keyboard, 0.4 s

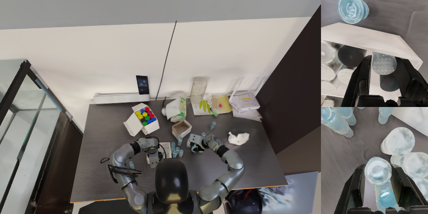R 204 1019 407, -38 91 15, 36 0 93, 31. L -47 1014 349, 1 100 -2, -98 0 -18, 30. Camera 1092, 0 82 57, 100 0 0

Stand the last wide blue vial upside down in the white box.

R> d2 r19 w1 x12 L> r2 z15
